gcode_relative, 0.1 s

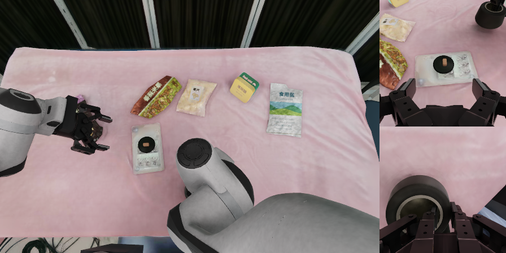R 237 -64 78, -14 -15 -98, -65 -73 21, 17. L 406 250 135, 4 -70 -71, -100 -5 0, 81. Camera 150 -8 862, 37 1 -93, 4 -100 1

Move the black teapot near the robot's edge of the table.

T1 G91 G1 X0.0 Y0.0 Z0.0 A0.0 B0.0 C0.0 S0.0
T2 G91 G1 X0.0 Y0.0 Z0.0 A0.0 B0.0 C0.0 S81.2
